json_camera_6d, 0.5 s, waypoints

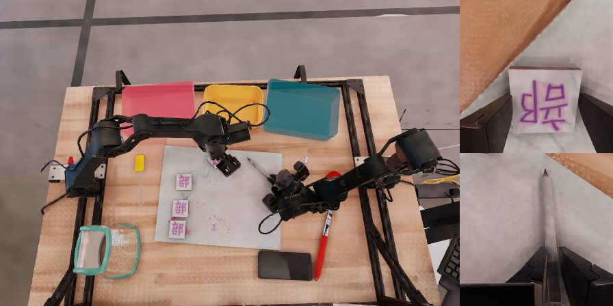R 138 86 981, -54 -29 79, 69 -69 22, 8. L -44 18 1005, 2 33 94, 65 72 -26, 49. Camera 972, -2 -33 -94
{"right": {"position": [0.138, 0.086, 0.981], "rotation": [-0.477, -0.663, -0.577, 0.691, -0.688, 0.220], "gripper": 0.008}, "left": {"position": [-0.044, 0.018, 1.005], "rotation": [0.763, -0.615, 0.198, 0.646, 0.716, -0.265], "gripper": 0.049}}

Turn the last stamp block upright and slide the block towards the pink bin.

{"right": {"position": [0.139, 0.084, 0.982], "rotation": [-0.474, -0.660, -0.583, 0.696, -0.687, 0.212], "gripper": 0.024}, "left": {"position": [-0.044, 0.018, 1.005], "rotation": [0.763, -0.615, 0.198, 0.646, 0.716, -0.265], "gripper": 0.044}}
